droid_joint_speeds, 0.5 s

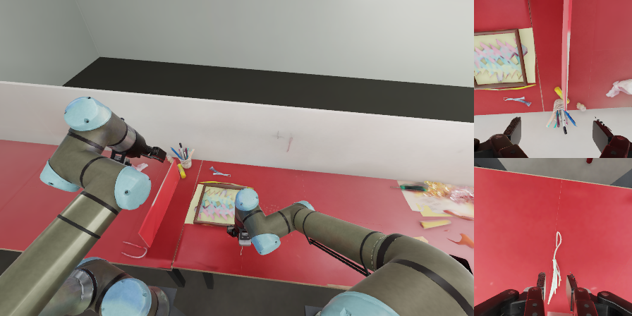R joints 121 -83 129 -136 -91 26, 290 9 49, 0 0 -100, -11 99 0, 26. L joints 72 -122 115 -108 -85 -11, 396 356 390, 43 -4 -90, 9 100 0, 81. Camera -68 26 943, 67 4 -74, 10 -99 3

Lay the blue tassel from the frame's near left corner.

[-0.37, -0.45, -0.11, 0.55, 0.00, -0.37, 0.42, 0.01, 0.63, -0.06, -0.31, -0.32, 0.84, 0.30]
